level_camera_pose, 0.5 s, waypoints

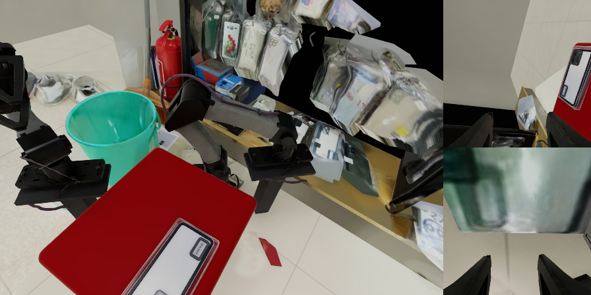R 80 817 440, 15 98 -14, 59 2 81, 37. L -265 222 246, 71 15 -68, -30 95 -10, 40. Camera 861, 7 74 67, 100 -9 0
R520704360515598486559502581037 L434555312571515432470595490040

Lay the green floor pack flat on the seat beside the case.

R520704360517598486560501580036 L434555312571516432470595490040
